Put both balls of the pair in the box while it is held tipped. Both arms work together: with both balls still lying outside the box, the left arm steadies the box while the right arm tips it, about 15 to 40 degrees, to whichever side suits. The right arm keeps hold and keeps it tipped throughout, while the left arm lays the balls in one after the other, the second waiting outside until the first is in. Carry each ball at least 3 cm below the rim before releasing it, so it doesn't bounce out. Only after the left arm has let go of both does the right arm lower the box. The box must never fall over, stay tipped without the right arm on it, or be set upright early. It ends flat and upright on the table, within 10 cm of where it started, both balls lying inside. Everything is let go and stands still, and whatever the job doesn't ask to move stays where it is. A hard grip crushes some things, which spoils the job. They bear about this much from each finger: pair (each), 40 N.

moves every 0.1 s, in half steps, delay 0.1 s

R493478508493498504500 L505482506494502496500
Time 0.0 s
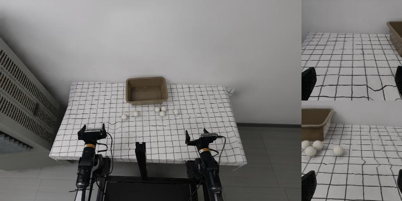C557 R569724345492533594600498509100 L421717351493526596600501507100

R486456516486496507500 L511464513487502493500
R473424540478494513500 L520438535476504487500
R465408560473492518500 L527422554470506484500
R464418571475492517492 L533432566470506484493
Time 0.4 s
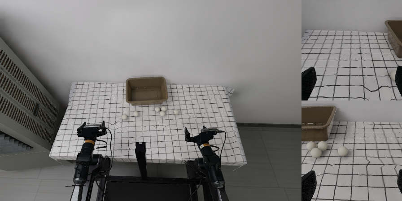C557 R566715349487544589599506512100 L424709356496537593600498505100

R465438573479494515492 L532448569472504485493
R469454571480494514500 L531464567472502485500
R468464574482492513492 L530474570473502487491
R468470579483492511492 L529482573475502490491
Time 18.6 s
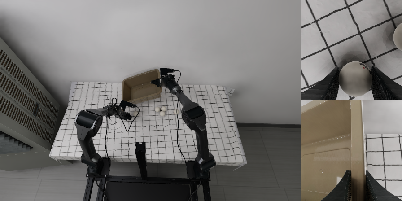C557 R520723433485582556599514506013 L458758386512595530593499464038

hold
L496476497
L495450498501496497500
L492414520503494496500
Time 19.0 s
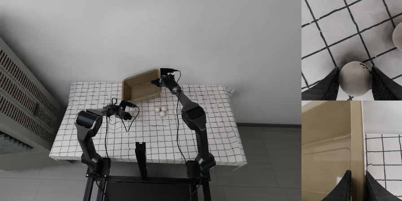C557 R520723433485582556599514506013 L458756385512595529593499465038

L491386540505492497500
L491380567507492496500
L491386580505492497500
L496418582505492497500
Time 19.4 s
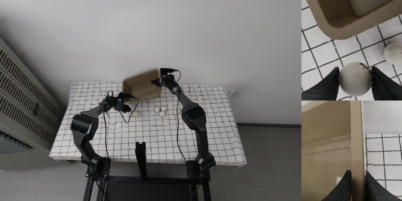C557 R520723433485582556599514506013 L458738396514593533595497468038

L502448580504494498500
L506472575500494500500
L502486548
L507498550500496500500
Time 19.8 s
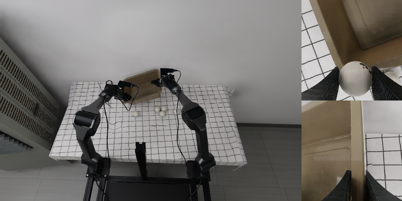C557 R520723433485582556599514506013 L460731409515592535595496471038

L512508561500496500500
L518514576502494499500
L512510555
L514516551
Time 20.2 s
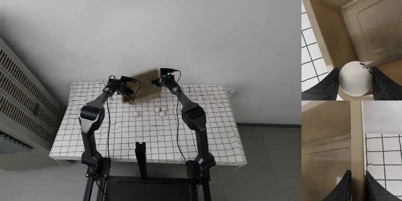C557 R520723433485582556599514506013 L463733420515592536596495472038

L520522557503496501500
L526528570
L520522550502496499500
L521526547
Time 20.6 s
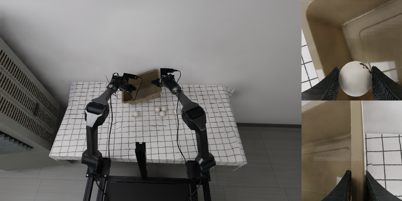C557 R520723433485582556599514506013 L465738430514592537597495474038

L523530551502496499500
L524534557504496498500
L520530544
L516528532
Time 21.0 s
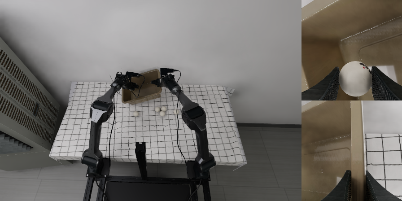C557 R520723433485582556599514506013 L469744439515591539597494476038

L512526523501496502500
L512524519
L510520515
L508516512
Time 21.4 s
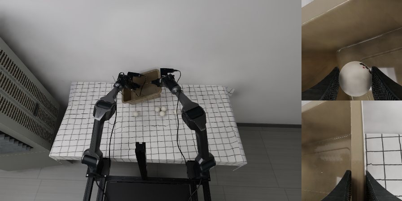C557 R520723433485582556599514506013 L471749443514591539597495478038

L507512510
L506510508502498499500
L507508510
L507508510
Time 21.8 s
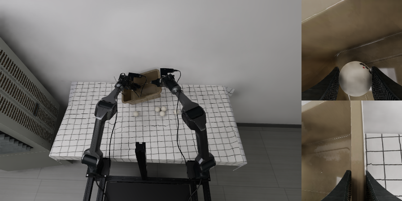C557 R520723433485582556599514506013 L471752444514591538597494478038

L507504510
L506498508
L505494506
L504492504
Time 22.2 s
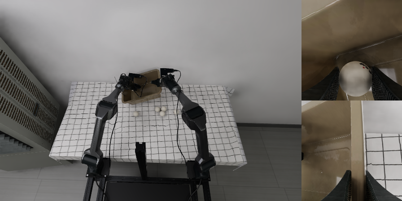C557 R520723433485582556599514506013 L471754445514591539597494478038

L505494502
L505494502
L503494501
L501494502
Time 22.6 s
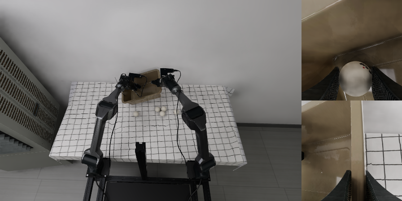C557 R520723433485582556599514506013 L472753445514591539597494478038

L499494503
L501494502
L501494502
L501496502
L501496502
L501496502
L501496502
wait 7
L500500500500500500515
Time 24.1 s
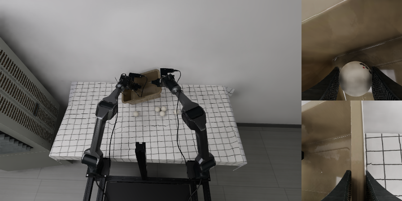C557 R520723433485582556599514506013 L472753445514591539597494479038

L500500500500500500515
L500500500500500500509
hold
hold
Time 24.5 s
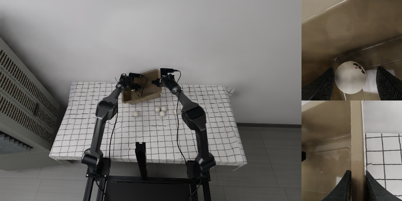C557 R520723433485582556599513506013 L472753445514591539597494479052

hold
L495480494503502501500
L491460487503506501500
L485438461503510501500
L482428437501512502500
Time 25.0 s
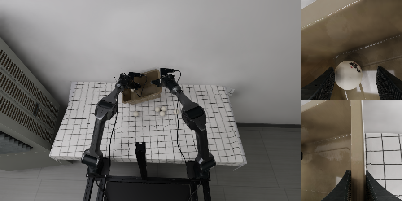C557 R520723433485582556599513506013 L471747443515590541597495476052

L478430415500512500500
L477434404499512498500
L479448408499510498500
L482460415500510500500
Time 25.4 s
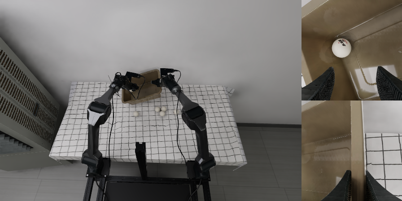C557 R520723433486582556599513506013 L469733428518590540595496469052

L485472425498508501500
L492484421498508501506
L497492417498508501506
L501498421498508501500
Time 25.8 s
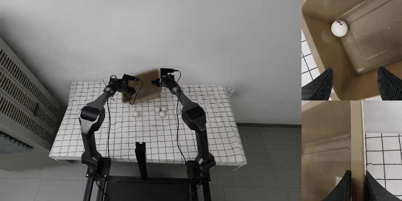C557 R520723433486582556599513506013 L466727416518590541594497465057

L509514424498510501500
L514530421498510501500
L516538425498510501500
L521548429498510501505
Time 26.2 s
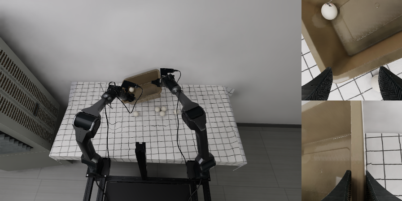C557 R520723433486582556599513506013 L468729403520590540591498460057

L522554436499510503505
L522556442499510503500
L513542460498506501500
L510538471500504500500
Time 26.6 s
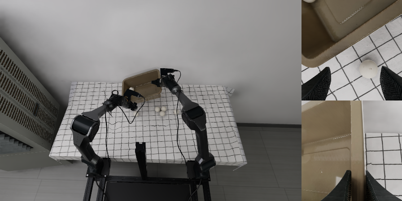C557 R520723433486582556599513506013 L471736393522590539589499454061

L509536478500504500500
L511538477
L510536479498504501500
L506534481
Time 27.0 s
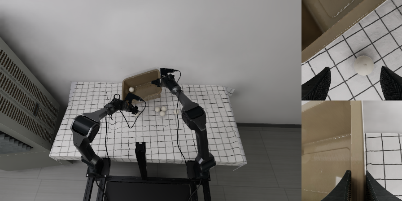C557 R520723433486582555599513506013 L473740391523589540588499452061

L505534484496502502500
L503534483495502503500
L503536483495502503500
L503536483493502504500
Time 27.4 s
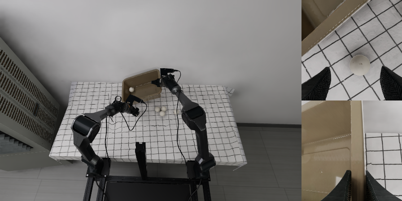C557 R520723433486582555599513506013 L474742390524588541587500450061

L501534484495502503500
L498530487495500503500
L496526488495500503500
L497524490493500504500
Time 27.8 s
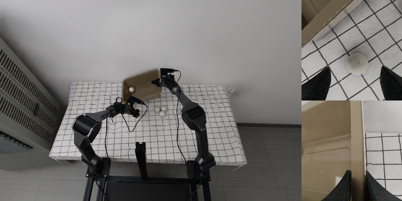C557 R520723433486582555599513506013 L475743389524588541586500450061

L495524489493500504500
L495522489493498504500
L495522489493498504500
L496518491495500503500
